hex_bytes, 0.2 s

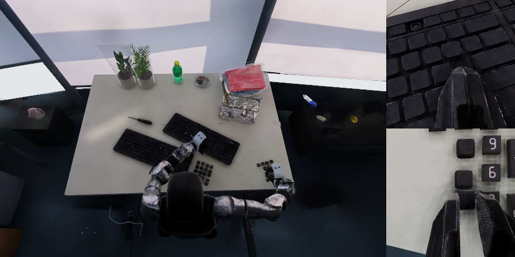R 416 1110 298, -13 85 51, 97 0 25, 15. L 73 1107 500, 59 58 57, 68 2 -73, 0. Camera 1129, 1 89 46, 100 -1 0

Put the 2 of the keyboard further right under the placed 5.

7F97F880C800800800FFF80080080080780080DFFF
